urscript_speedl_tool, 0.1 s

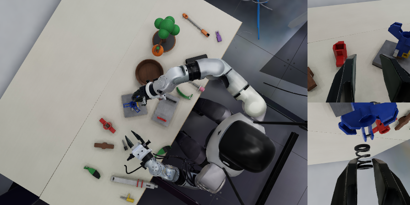R -73 938 53, -70 67 -23, 6 -27 -96, 19. L -97 977 -104, -62 25 75, 77 -2 64, 25. Camera 1083, 0 100 4, 100 0 0

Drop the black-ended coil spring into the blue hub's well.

speedl(in_tool([-0.011, 0.013, 0.018, 0.16, 0.09, -0.28]), a=5) # right
rq_move(236) # right
speedl(in_tool([0.000, 0.000, 0.000, 0.00, 0.00, 0.00]), a=5) # left
rq_move(175) # left
